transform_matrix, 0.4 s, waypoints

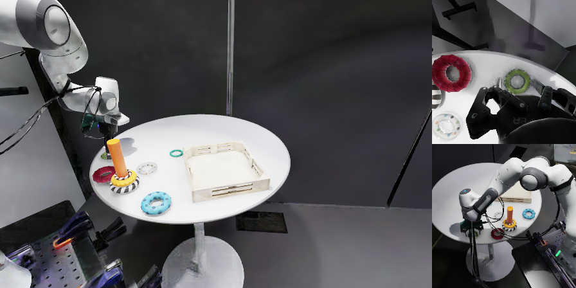R 402 466 9, -21 5 -98, 28 96 -1, 88. Camera 183 -488 530, 60 64 -49, 72 -69 -1
matrix: -0.937 0.282 -0.205 0.402 0.277 0.959 0.051 0.466 0.211 -0.009 -0.977 0.009; gripper: 0.088

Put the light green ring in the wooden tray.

matrix: -0.938 0.283 -0.202 0.403 0.278 0.959 0.056 0.468 0.210 -0.004 -0.978 0.007
